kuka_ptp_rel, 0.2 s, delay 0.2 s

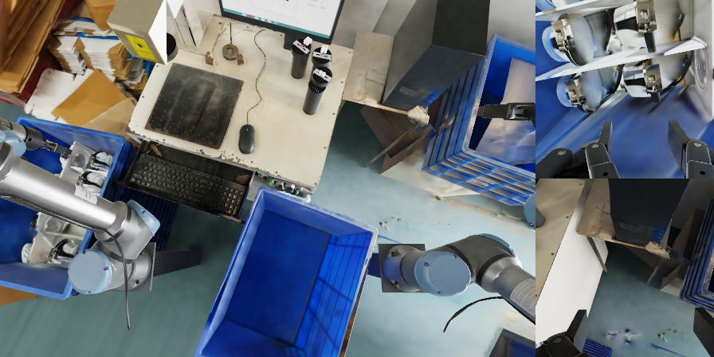R joints -73 -54 -113 -75 83 15, 375 -533 417, 47 1 -88, 0 -100 -1, 88. L joints -34 -120 -110 -47 81 -103, 439 817 -39, 6 -19 -98, 36 92 -16, 49. Camera 70 2 979, 24 0 -97, 1 -100 0

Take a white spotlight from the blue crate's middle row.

L: PTP_REL {A1 0.10, A2 -4.76, A3 0.40, A4 4.16, A5 -0.18, A6 -0.34}
L: GRIP(49.6)
